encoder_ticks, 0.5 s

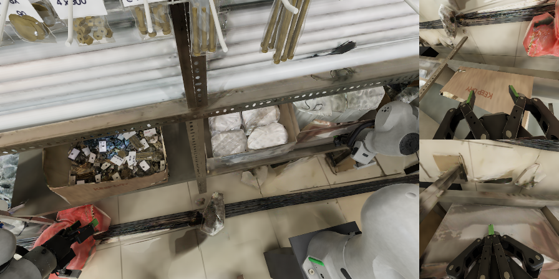R joints 108 -66 -153 -103 147 177 -38, 416 -669 105, 51 -3 -86, -13 98 -11, 0. L joints -73 -81 142 -133 -122 180 34, 289 413 117, 60 -42 -68, 16 90 -41, 88. Camera 100 -10 1002, 43 -10 -90, -22 -98 0
3278,1298,303,872,3717,4058,1614,0,1220,1130,3668,538,660,4097,2431,88

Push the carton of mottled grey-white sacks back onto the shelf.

3273,1296,301,862,3717,4034,1609,0,1220,1130,3668,538,660,4097,2431,88
